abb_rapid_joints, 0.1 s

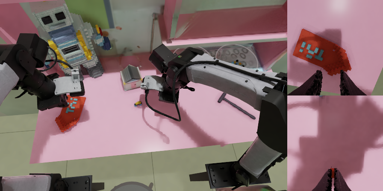R joints 37 106 78 -55 -4 -39, 288 -82 68, 6 12 -99, 97 -25 3, 6. L joints -6 87 77 -78 8 72, 261 261 159, 2 -13 -99, -98 -19 1, 24. Camera 2 24 704, 43 -4 -90, -9 -100 0
T_ROB_R: MoveAbsJ [36.7,106.0,78.0,-54.8,-3.5,-39.4], vmax, fine, tool0;
T_ROB_R: g_MoveTo 5.6;
T_ROB_L: MoveAbsJ [-6.3,86.7,77.0,-78.1,7.6,72.2], vmax, fine, tool0;
T_ROB_L: g_MoveTo 23.7;

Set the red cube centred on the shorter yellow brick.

T_ROB_R: MoveAbsJ [40.7,111.6,87.1,-59.9,-5.1,-44.5], vmax, fine, tool0;
T_ROB_R: g_MoveTo 1.8;
T_ROB_L: g_MoveTo 24.4;
